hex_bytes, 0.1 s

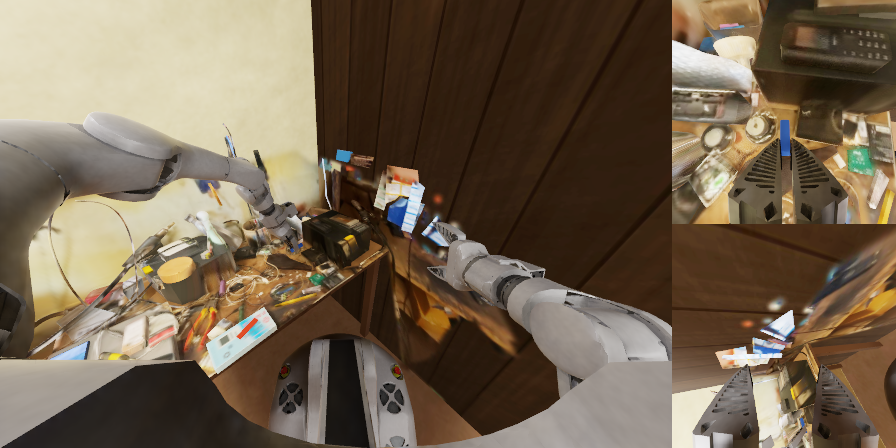R 276 316 423, 0 35 94, -1 94 -35, 119. L -185 512 671, 22 93 29, 79 0 -62, 17. Base. Camera 573, 0 50 87, 100 0 0

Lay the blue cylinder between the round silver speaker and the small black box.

8008008008008008000328007F7816800800800E78800800800
